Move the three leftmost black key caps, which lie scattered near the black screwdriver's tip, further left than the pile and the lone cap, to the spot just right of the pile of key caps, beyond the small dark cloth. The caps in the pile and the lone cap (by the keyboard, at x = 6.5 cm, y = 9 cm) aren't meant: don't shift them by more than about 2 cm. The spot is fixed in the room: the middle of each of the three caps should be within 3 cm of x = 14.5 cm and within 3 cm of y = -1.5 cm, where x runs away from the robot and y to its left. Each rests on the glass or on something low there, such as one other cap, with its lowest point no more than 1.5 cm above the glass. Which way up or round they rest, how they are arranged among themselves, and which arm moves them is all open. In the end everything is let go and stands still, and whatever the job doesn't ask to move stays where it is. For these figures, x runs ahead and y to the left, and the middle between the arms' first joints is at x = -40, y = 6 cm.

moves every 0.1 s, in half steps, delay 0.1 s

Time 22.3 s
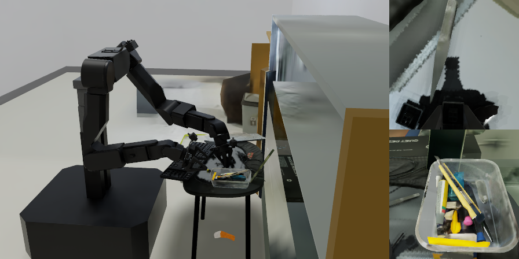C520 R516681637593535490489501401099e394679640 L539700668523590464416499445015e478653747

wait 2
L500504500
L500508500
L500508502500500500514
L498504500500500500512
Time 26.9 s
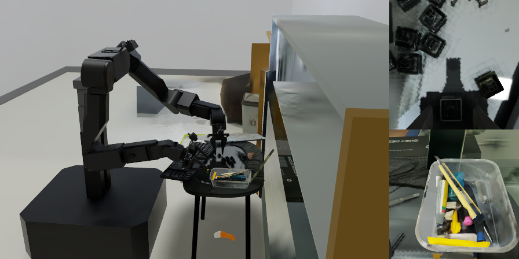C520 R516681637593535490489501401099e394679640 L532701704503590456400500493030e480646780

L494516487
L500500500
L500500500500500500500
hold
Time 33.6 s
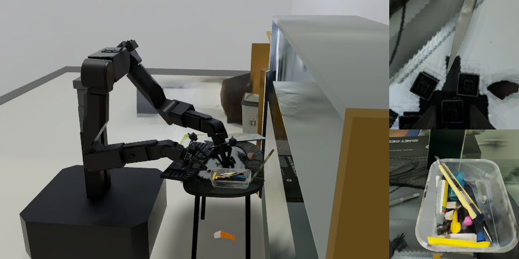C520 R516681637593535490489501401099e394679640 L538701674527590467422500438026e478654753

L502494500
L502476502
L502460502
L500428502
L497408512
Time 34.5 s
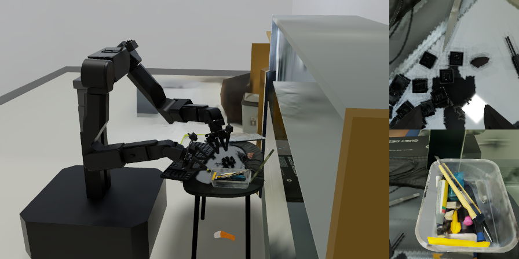C520 R516681637593535490489501401099e394679640 L534685677525591468421500439048e478654757

L507484505e510490513
L509486511
L507486505
L506486503
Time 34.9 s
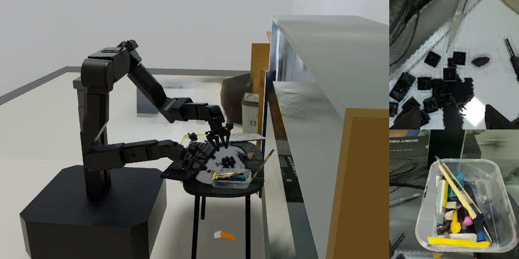C520 R516681637593535490489501401099e394679640 L534683678525591467422499437049e479653759

L507486505
L507486505
L507486505
L507486505
L507486505
L504490504
L502494500
hold
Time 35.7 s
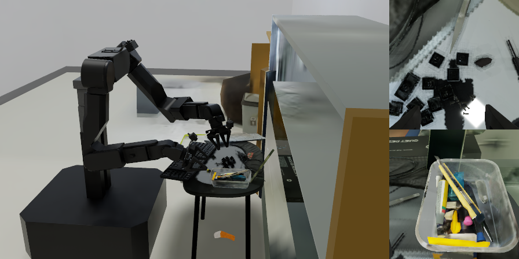C520 R516681637593535490489501401099e394679640 L535682679526590467422500438049e479653760

hold
hold
hold
hold
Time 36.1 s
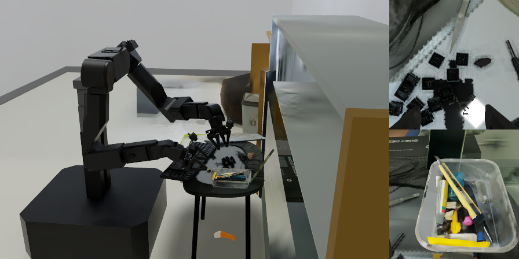C520 R516681637593535490489501401099e394679640 L535681679527590466422500438049e479653760

hold
hold
hold
hold
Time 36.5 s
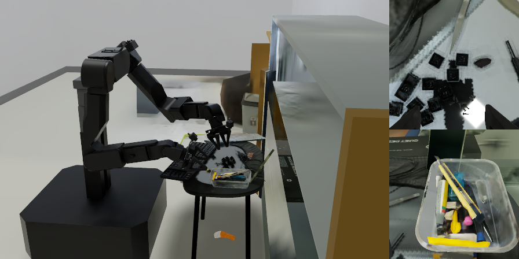C520 R516681637593535490489501401099e394679640 L535681679527590466422500438049e479652760

hold
hold
hold
hold
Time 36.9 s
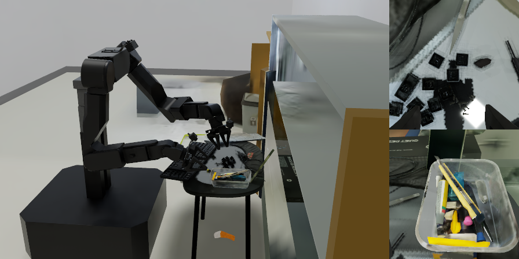C520 R516681637593535490489501401099e394679640 L535681679527590466422500438049e479652760

done
